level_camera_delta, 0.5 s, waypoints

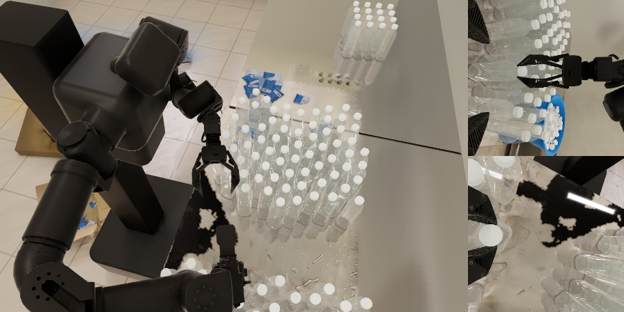R -19 959 236, -4 93 37, 100 1 10, 29. L -52 877 420, 8 34 -94, -100 0 -9, 86. Camera 1148, 0 84 55, 100 0 0

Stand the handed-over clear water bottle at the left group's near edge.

R474389649501500499471 L500500500500500500499
